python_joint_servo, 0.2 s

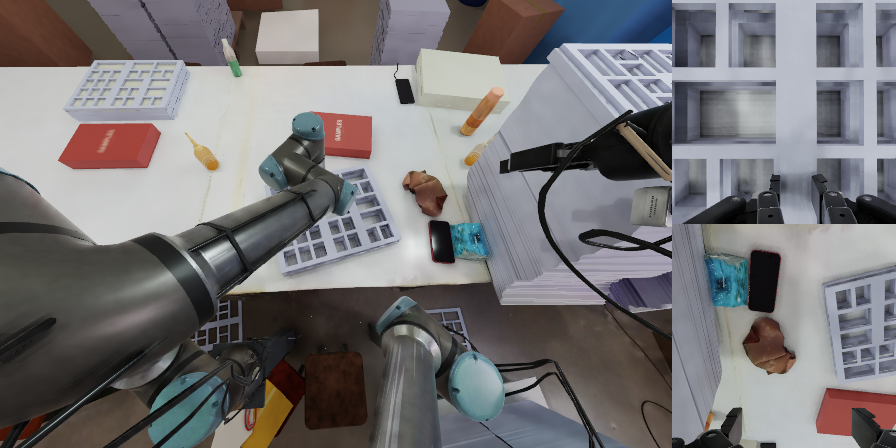R joints 44 -126 110 -95 -71 -42, 374 -352 1159, 48 -3 -88, 2 100 -2, 87. L joints 54 -65 102 -123 -91 -50, 540 41 785, -6 1 -100, -23 97 3, 28. Camera 167 7 1436, 38 -5 -92, -6 -100 3
right.servo_j([0.768, -2.205, 1.914, -1.659, -1.239, -0.726])
right.gripper.move(0.087)
left.servo_j([0.943, -1.143, 1.777, -2.150, -1.597, -0.866])
left.gripper.move(0.028)

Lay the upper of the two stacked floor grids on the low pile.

left.servo_j([0.946, -1.135, 1.785, -2.166, -1.597, -0.864])
left.gripper.move(0.000)
